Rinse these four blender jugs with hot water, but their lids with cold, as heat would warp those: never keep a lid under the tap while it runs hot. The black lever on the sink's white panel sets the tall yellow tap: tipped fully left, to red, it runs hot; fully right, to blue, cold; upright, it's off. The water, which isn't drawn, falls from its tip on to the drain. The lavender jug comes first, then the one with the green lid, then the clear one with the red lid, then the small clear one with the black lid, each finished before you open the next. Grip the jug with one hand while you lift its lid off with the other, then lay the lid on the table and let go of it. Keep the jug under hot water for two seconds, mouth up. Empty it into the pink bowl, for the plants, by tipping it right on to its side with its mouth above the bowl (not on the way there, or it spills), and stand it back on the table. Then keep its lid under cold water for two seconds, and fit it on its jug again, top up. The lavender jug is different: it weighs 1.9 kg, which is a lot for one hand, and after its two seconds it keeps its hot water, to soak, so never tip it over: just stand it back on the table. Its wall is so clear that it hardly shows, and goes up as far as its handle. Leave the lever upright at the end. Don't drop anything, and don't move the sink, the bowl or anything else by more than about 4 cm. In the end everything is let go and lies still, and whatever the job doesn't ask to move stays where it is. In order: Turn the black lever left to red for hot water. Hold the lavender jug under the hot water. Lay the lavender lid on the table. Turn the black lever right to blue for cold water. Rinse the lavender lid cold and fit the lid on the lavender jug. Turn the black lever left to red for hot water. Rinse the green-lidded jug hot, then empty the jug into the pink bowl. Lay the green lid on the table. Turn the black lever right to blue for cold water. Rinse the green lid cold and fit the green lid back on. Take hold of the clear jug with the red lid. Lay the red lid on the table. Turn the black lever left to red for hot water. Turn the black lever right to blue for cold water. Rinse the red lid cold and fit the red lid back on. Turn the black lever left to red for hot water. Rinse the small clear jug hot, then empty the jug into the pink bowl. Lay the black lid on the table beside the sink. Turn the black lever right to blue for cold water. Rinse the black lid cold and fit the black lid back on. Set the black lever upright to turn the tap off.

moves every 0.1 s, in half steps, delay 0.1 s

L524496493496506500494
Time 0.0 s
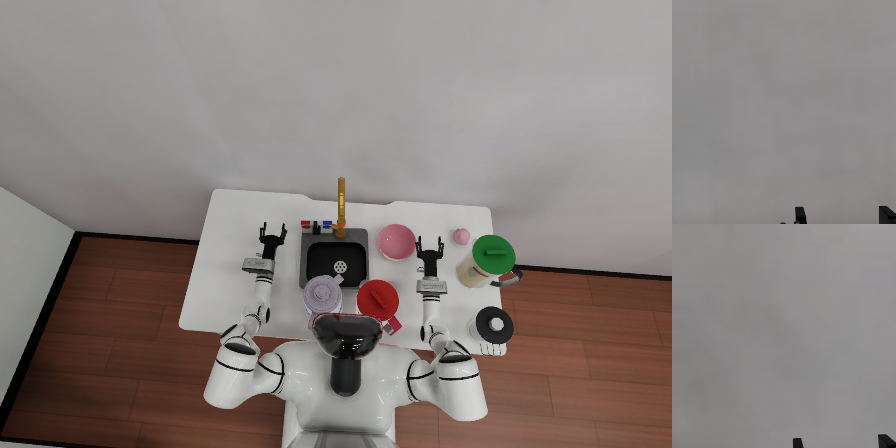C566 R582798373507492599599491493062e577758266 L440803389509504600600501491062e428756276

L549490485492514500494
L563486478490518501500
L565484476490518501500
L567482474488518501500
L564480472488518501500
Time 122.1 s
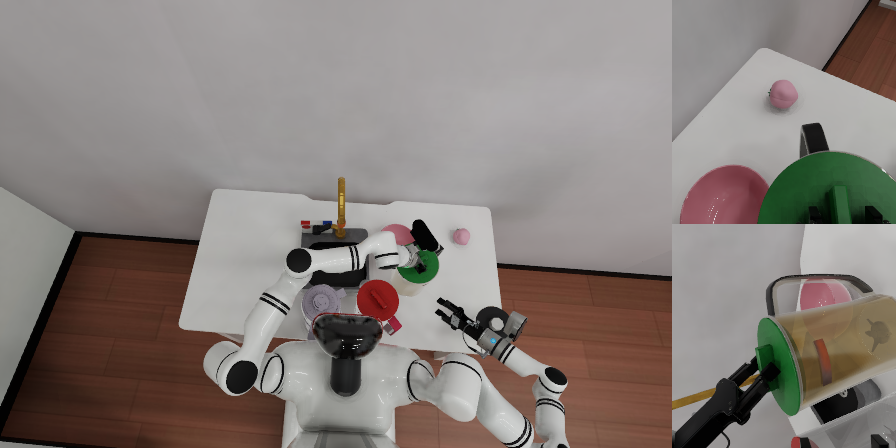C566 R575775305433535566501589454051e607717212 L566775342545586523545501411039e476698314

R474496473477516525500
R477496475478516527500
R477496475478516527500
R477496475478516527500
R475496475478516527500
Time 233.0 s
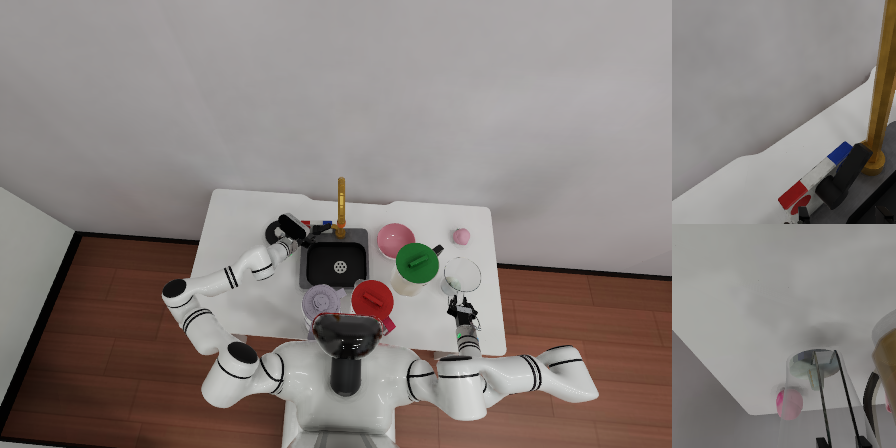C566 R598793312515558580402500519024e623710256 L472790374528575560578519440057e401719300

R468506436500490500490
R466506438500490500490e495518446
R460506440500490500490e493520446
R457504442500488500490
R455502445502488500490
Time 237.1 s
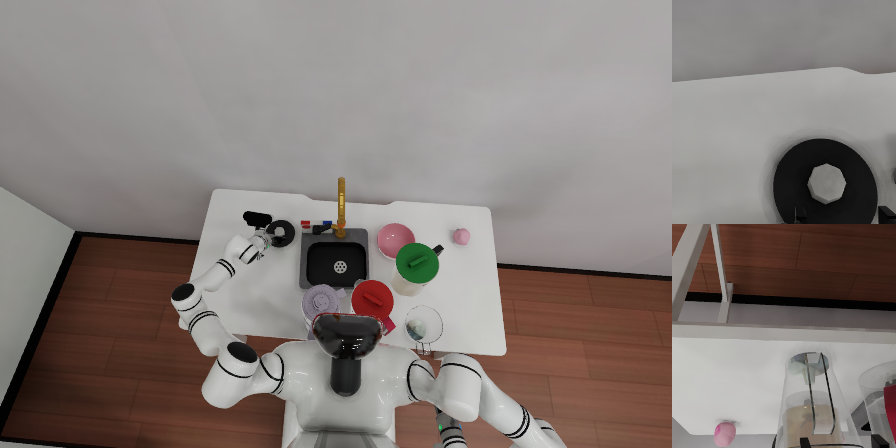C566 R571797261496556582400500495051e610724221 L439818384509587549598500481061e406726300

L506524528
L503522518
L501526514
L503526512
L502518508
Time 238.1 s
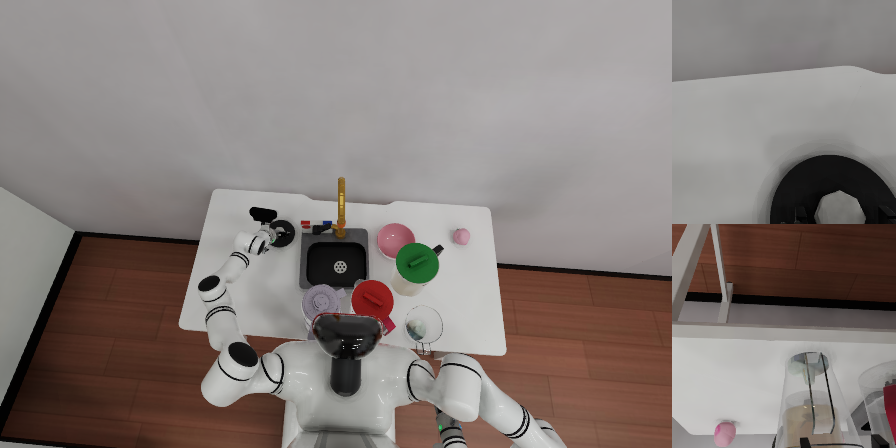C566 R571797261496556582400500495051e611724221 L441829392509587549598500482061e419731305

L502512506
L500506504500498500460
L500502502500498500460
L500500500500500500460
L500500500500500500460
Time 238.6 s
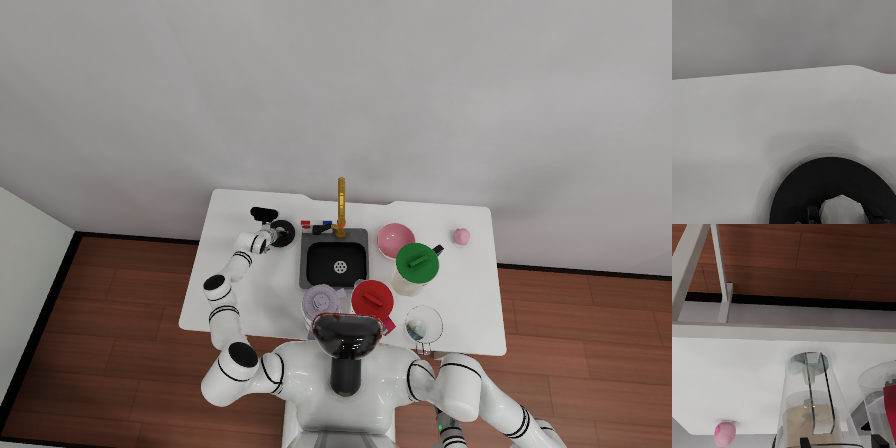C566 R571797261496556582400500495051e611724221 L441830393508587549598500482041e421732306

L498502500500500500460
L498502498500500500460
L500500498
hold
hold
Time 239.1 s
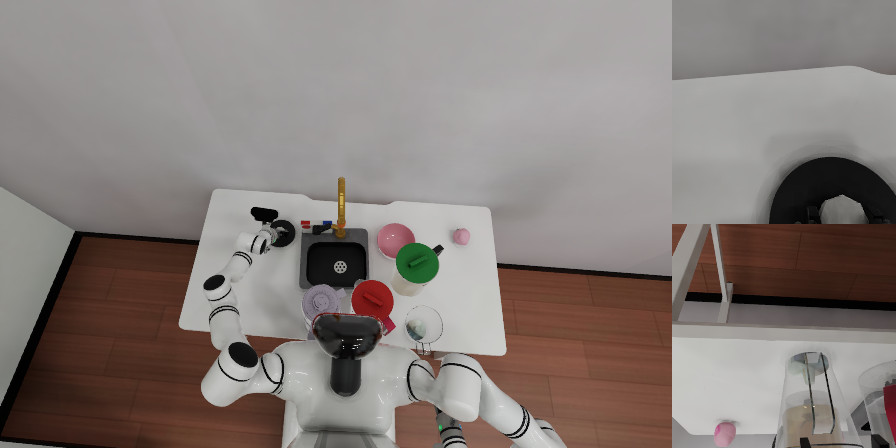C566 R571797261496556582400500495051e611724221 L441830393509587549598500482041e420731306

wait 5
L500480500
L502458500
L504442498500504500490
L505442490500506500490
L506452470496514502490
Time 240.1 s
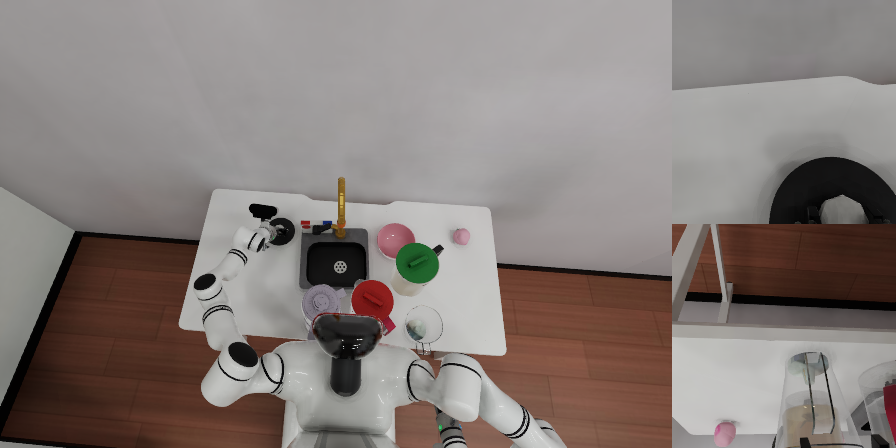C566 R571797261496556582400500495051e611724221 L442819391510587548598500480041e413726305

L513460451494522504490
L521468443492524502490
L527474442492524500490
L537478448494524500490
L543480451496524500490
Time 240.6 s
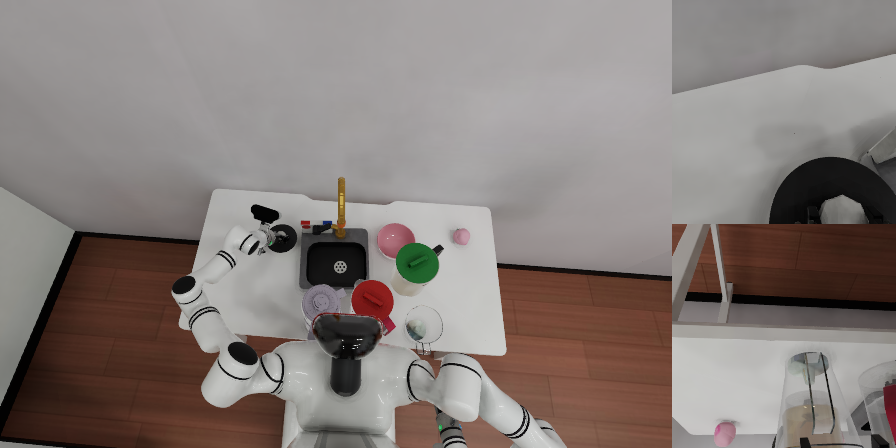C566 R571797261496556582400500495051e611724221 L447812378517590541592500462041e405721302

L549480455498524498490
L550482457498524498490
L554484459498524498490
L558484463498524498490
L560482468500524496490
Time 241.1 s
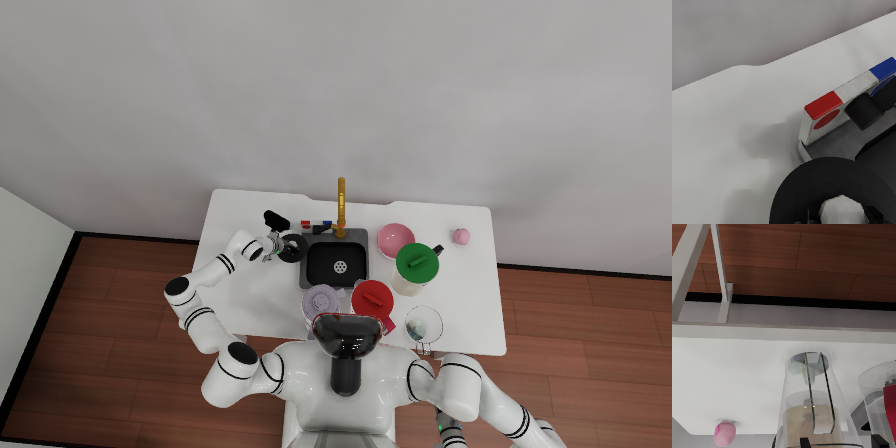C566 R571797261496556582400500495051e611724221 L460808367526591534582498443041e403718301

L562480470502524496490
L563482472502524496490
L565482474504524496490
L567482478504522496490
L569480478504522496490
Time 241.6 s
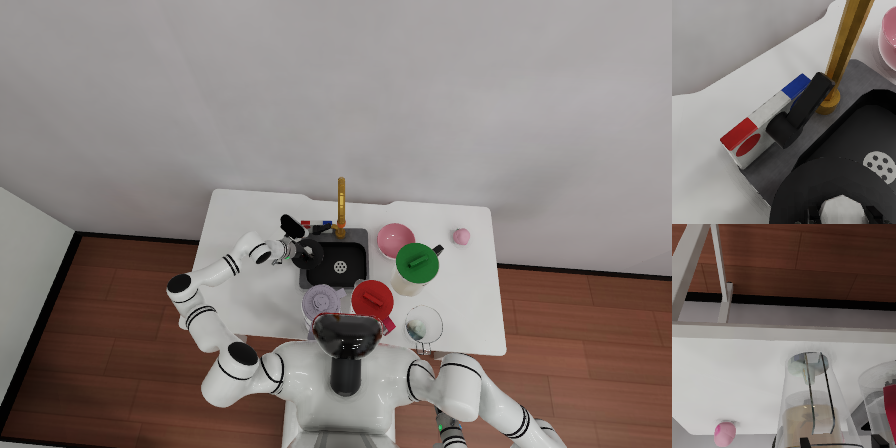C566 R571797261496556582400500495051e611724221 L475804360535589529569497427041e405718303

L569478480504522496490
L567480480506522496490
L543488489504514496490
L538490492504512496490e513492513
L540488494504512498490e515492515
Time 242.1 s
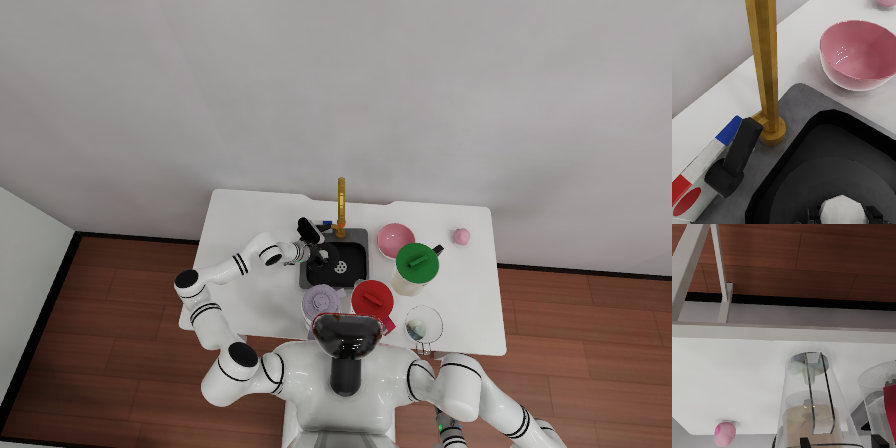C566 R571797261496556582400500495051e611724221 L487801356542587526557498418041e408718306

L544484493504514498490
L530490494502510498490
L522492497502506498490
L522492497502506498490
L524492497504506498490
